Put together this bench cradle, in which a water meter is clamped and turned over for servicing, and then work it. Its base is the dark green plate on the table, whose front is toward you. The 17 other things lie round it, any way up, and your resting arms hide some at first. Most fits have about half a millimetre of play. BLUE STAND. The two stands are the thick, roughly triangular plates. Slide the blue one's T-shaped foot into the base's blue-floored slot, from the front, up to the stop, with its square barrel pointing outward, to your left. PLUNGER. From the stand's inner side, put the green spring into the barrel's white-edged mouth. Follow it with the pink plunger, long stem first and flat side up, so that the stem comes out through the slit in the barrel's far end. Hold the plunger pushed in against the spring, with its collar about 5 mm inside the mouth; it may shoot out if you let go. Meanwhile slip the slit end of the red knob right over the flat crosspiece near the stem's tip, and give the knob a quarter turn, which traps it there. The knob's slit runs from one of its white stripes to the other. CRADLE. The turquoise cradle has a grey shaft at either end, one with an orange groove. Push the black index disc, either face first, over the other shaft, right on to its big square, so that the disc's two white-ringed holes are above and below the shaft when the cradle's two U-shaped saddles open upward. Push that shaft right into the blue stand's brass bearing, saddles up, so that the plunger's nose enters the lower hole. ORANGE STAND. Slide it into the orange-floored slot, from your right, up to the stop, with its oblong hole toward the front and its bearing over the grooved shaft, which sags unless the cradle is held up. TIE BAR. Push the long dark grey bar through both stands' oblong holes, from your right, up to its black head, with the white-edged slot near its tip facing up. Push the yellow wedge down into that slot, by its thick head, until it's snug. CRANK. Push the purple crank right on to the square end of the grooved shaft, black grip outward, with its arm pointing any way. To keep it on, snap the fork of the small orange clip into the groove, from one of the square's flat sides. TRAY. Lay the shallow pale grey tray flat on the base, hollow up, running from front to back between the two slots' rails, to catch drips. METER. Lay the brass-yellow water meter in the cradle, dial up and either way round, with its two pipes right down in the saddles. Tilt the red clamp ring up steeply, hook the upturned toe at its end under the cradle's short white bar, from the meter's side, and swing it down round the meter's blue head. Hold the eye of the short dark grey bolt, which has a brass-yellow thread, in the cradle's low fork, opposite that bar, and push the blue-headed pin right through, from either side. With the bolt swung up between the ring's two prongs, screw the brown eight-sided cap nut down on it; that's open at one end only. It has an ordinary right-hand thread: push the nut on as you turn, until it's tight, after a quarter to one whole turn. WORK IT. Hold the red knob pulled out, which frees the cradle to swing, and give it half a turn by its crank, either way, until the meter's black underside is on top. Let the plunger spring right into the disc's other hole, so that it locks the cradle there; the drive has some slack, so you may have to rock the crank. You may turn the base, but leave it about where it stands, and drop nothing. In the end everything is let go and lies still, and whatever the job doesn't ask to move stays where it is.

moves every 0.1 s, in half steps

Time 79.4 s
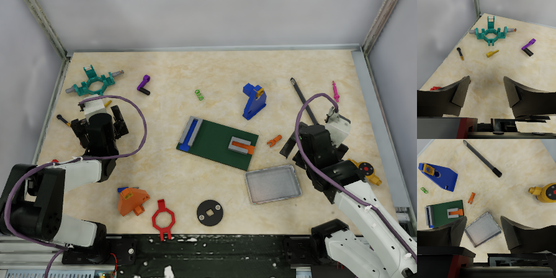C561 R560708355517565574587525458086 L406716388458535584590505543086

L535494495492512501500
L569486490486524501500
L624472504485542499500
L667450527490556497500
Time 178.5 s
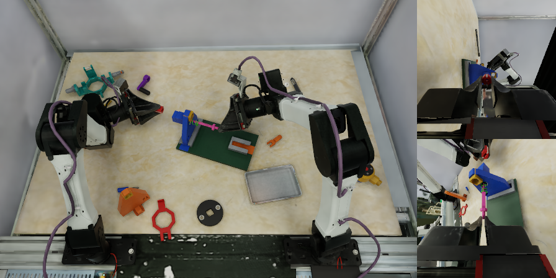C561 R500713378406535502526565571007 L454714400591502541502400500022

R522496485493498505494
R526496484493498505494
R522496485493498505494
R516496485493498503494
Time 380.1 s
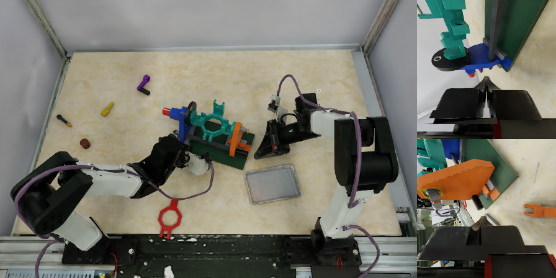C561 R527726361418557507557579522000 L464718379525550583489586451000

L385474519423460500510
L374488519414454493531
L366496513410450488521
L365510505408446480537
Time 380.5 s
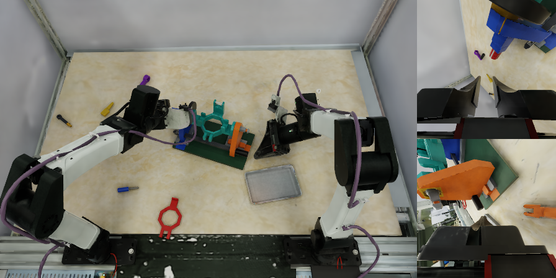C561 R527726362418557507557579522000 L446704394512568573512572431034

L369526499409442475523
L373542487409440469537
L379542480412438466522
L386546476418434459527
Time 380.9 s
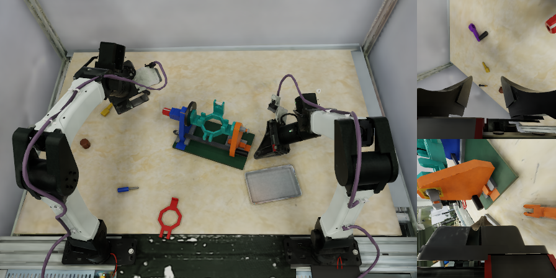C561 R527726362418557507557579522000 L423704406504585552545545423074

L392548471421432456513
L400562481433434455509
L407570493444438455500
L436576480452454465500
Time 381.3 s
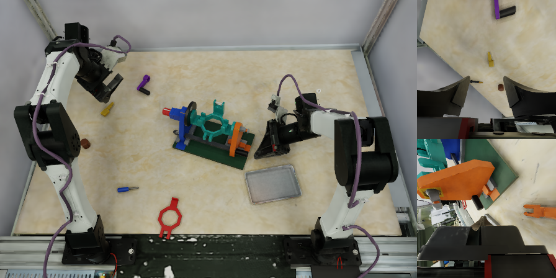C561 R527726362418557507557579522000 L402711415507593536574519436085

L464574467458468474500
L500550451465484481500
L522524451473492487500
L528504457481496490500
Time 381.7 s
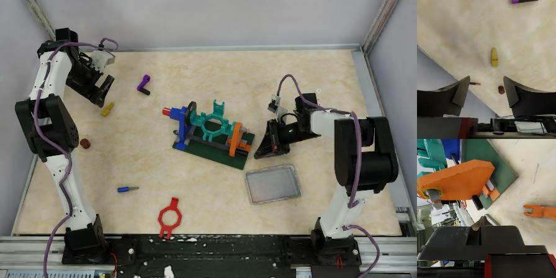C561 R527726362418557507557579522000 L396719414510596528581509442085

L525500460484496491500
L523498461484498493500
L523500461484498493500
L522500462484498493500
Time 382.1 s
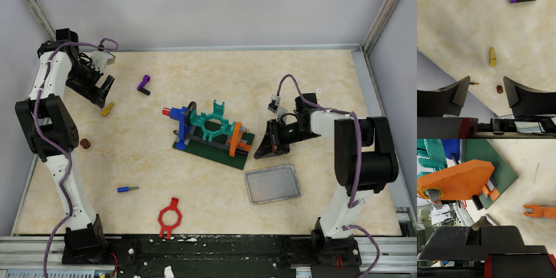C561 R527726362418557507557579522000 L397720413511596526582506443085

L517498468487500494500
L514498475490500497500
L507496484
L503496492
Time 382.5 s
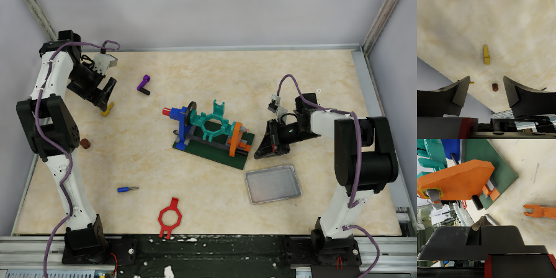C561 R527726362418557507557579522000 L399720409513597521582501443085

L499494496
L497496499
L496496501
L496494501
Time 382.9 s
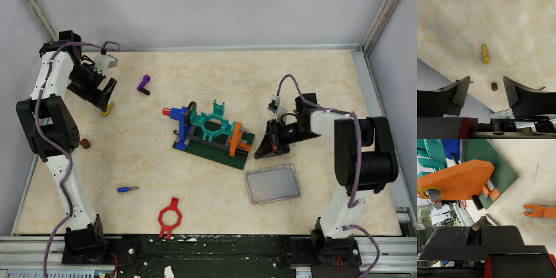C561 R527726362418557507557579522000 L399720409513597520582501443085

L497496503
L497498503
L497498503
L497500503
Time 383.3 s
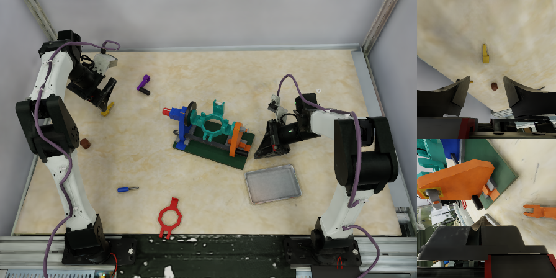C561 R527726362418557507557579522000 L399719409513597521582501443085

L497502503
L497502503
L497502503
L497502503
L497502503
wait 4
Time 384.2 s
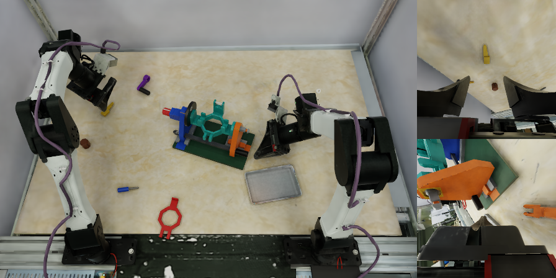C561 R527726362418557507557579522000 L399719409513597521582502443085

L501528513503500501463
L502550523504500500463
L503564529507500502473
L506566526504500500494
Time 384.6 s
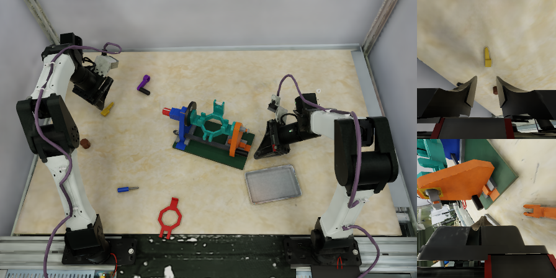C561 R527726362418557507557579522000 L399723411512596524582504443048

L509566522500500500495
L510564515
L513564510
L511558502493500498500
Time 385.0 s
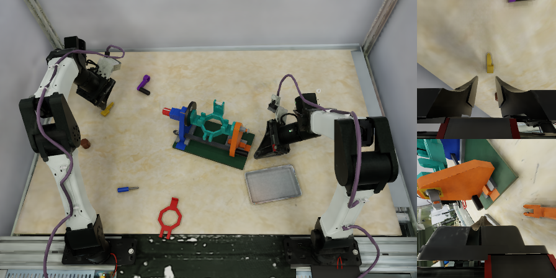C561 R527726362418557507557579522000 L399728413512596526582505443044

L510554498491500499500
L509550496491500499500
L510554494490500497500
L512556491489500498500
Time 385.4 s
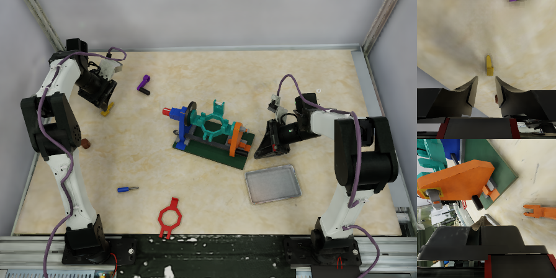C561 R527726362418557507557579522000 L400730414512596526582506443044

L512558491489500498500
L512552493489500498500
L510546494490500497500
L508540493490498497500
